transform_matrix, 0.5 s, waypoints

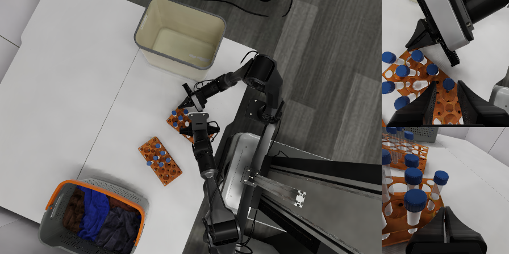R 384 -178 71, 62 67 -40, 78 -55 28, 0. L 277 -127 131, 22 -47 -85, -91 -42 -1, 31. Camera 270 8 1033, 3 -12 -99, -92 -39 1
right matrix: 0.030 0.783 0.621 0.384 0.491 -0.553 0.674 -0.178 0.871 0.285 -0.401 0.071; gripper: 0.000
left matrix: 0.358 -0.907 0.225 0.277 -0.776 -0.422 -0.468 -0.127 0.519 -0.007 -0.855 0.131; gripper: 0.031

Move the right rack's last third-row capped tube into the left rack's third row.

right matrix: 0.061 0.788 0.612 0.379 0.502 -0.554 0.664 -0.180 0.863 0.267 -0.429 0.060
left matrix: 0.349 -0.909 0.228 0.276 -0.770 -0.417 -0.483 -0.134 0.534 -0.006 -0.846 0.102; gripper: 0.030
